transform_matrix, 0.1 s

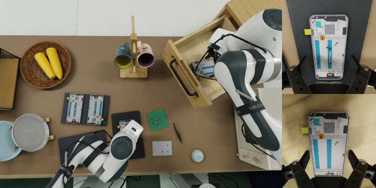R 692 -310 213, 0 0 -100, 99 16 0, 88. L 378 74 33, 0 0 -100, 10 -99 0, 87. Camera 468 28 873, 16 -4 -99, -2 -100 3
right matrix: -0.155 0.988 -0.003 0.692 0.988 0.155 0.000 -0.310 0.001 -0.003 -1.000 0.213; gripper: 0.088
left matrix: 0.995 0.102 -0.002 0.378 0.102 -0.995 0.005 0.074 -0.002 -0.005 -1.000 0.033; gripper: 0.087

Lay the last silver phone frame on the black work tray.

right matrix: -0.156 0.988 -0.003 0.692 0.988 0.156 0.001 -0.310 0.001 -0.003 -1.000 0.213; gripper: 0.087
left matrix: 0.995 0.101 -0.001 0.380 0.101 -0.995 0.003 0.073 -0.001 -0.003 -1.000 0.019
